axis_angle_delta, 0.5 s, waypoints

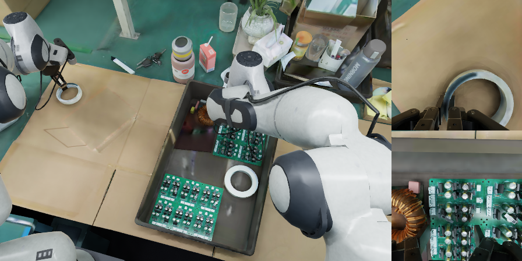R 616 -43 36, 1 2 -100, 0 -100 -2, 66. L 618 644 19, 1 0 -100, -56 -83 0, 10. Camera 76 -46 974, 45 11 -89, 25 -97 0

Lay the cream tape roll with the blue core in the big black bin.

right position: -1.5 -0.5 9.7; rotation: -0.62 0.67 0.41 1.2; gripper: 6.8
left position: -1.6 -2.9 9.8; rotation: -0.24 0.97 -0.01 0.9; gripper: 0.0
